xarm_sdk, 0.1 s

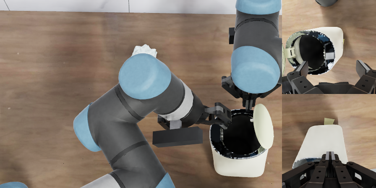R 301 -267 221, -31 -10 -94, -17 -97 16, 1. L 250 -153 234, -8 -48 -88, 15 86 -48, 85. Camera -5 18 1087, 38 -5 -92, -12 -99 0
right.set_servo_cartesian([301.4, -266.7, 220.9, 170.3, 16.7, -12.7])
right.set_gripper_position(12)
left.set_servo_cartesian([250.1, -152.9, 234.3, -151.2, 0.0, 170.3])
left.set_gripper_position(847)

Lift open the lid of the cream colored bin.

right.set_servo_cartesian([302.9, -264.7, 229.4, 170.5, 17.1, -12.7])
right.set_gripper_position(2)
left.set_servo_cartesian([250.9, -149.3, 242.9, -151.2, 0.0, 170.3])
left.set_gripper_position(850)
